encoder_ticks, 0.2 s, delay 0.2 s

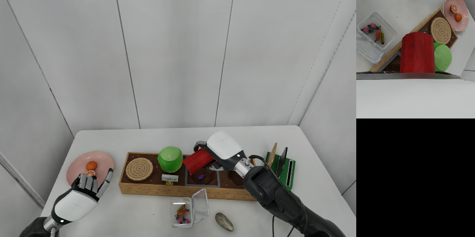R joints -39 -35 35 -27 -43 25 34, 472 -53 224, 12 59 -80, 66 55 50, 55, tips -62 115 176, -56 192 166, -41 122 106, -58 127 97, -85 124 93. L joints -1 53 -13 -4 91 5 58, 407 279 231, 97 -19 -12, -9 -81 58, 71, tips -4 107 189, -5 199 181, 5 124 115, 24 129 113, 45 130 116. Camera 13 36 834, 74 -1 -68, -2 -100 -1
1604,1653,2448,1737,1559,2333,2438,55,-62,115,176,-56,192,166,-41,122,106,-58,127,97,-85,124,93,2039,2656,1899,2001,3089,2106,2712,71,-4,107,189,-5,199,181,5,124,115,24,129,113,45,130,116

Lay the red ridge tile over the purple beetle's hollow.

1694,1865,2289,1744,1301,2344,2693,8,-62,115,176,-56,193,166,-41,122,106,-58,127,97,-85,124,93,2039,2656,1899,2001,3089,2106,2712,78,-4,107,189,-5,198,181,5,124,115,24,129,113,45,130,116
